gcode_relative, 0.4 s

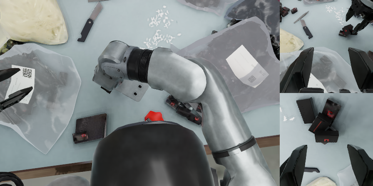R 272 71 59, 24 1 -97, -76 63 -19, 54. L 248 272 158, 47 -79 -40, -85 -52 3, 48. Camera 109 18 698, 16 -1 -99, -9 -100 0

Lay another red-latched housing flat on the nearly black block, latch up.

T1 G91 G1 X0.6 Y0.2 Z-1.0 A0.0 B0.0 C0.0 S55.3
T2 G91 G1 X-0.1 Y-0.4 Z0.1 A0.0 B0.0 C0.0 S49.1
